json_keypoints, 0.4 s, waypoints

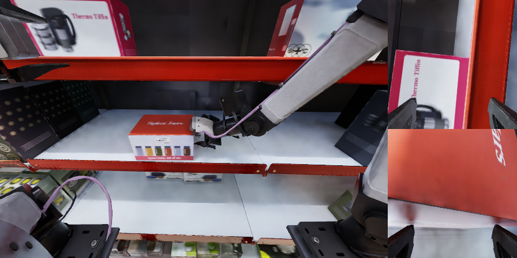R 319 9 409, 46 72 -51, 75 -1 66, 69. L 187 292 700, 88 -47 -3, -9 -10 -99, 64. Camera -94 29 691, 85 -1 -53, -1 -100 1
{"right": {"points": [263.6, -78.1, 470.3, 285.7, 9.0, 379.2, 352.4, 8.1, 437.8]}, "left": {"points": [81.5, 348.2, 703.5, 183.6, 287.5, 658.2, 190.8, 295.6, 741.3]}}

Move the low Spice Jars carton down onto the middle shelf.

{"right": {"points": [263.8, -25.1, 470.9, 286.6, 64.3, 382.1, 353.2, 61.9, 441.9]}, "left": {"points": [94.3, 384.0, 740.1, 199.9, 329.6, 694.6, 206.9, 338.7, 778.4]}}
